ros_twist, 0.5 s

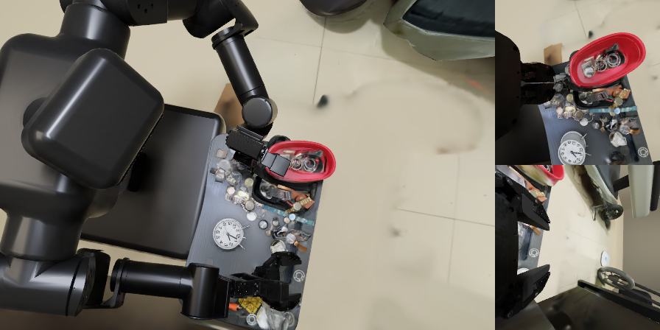R 484 -225 179, 80 13 -58, 16 -99 -1, 82. L 260 106 124, 4 3 -100, -27 -96 -4, 2. Camera 295 -72 1277, -3 13 -99, 98 19 -1

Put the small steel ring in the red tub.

right_twist: {linear: {x: 0.000, y: 0.000, z: 0.000}, angular: {x: 0.00, y: 0.00, z: 0.00}}
right_gripper: {position: 0.082}
left_twist: {linear: {x: 0.141, y: 0.012, z: -0.016}, angular: {x: -0.06, y: -0.04, z: 0.08}}
left_gripper: {position: 0.000}
